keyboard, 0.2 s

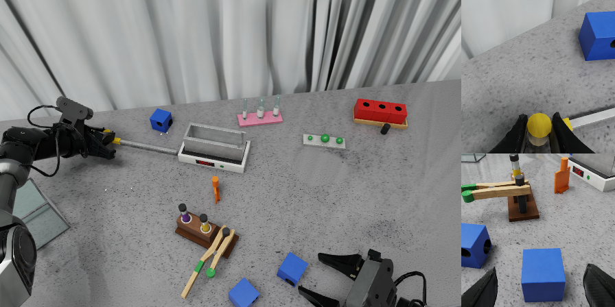R 148 589 181, -76 33 56, 59 -1 81, 62. L -303 617 526, 39 58 71, 88 -1 -48, 17. Camera 657, 0 80 60, 100 0 0

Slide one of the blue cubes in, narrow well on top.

R> f1 x1 L> x17
